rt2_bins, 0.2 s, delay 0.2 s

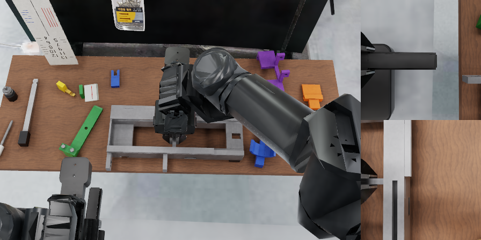R 480 4 132, 0 2 -100, 3 -100 -2, 8. L 253 162 132, 10 2 -99, 3 -100 -1, 26. Camera 144 -27 936, 42 2 -91, 5 -100 0

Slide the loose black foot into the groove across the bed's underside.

0 128 128 128 128 128 128 255 137 117 127 128 124 128 255
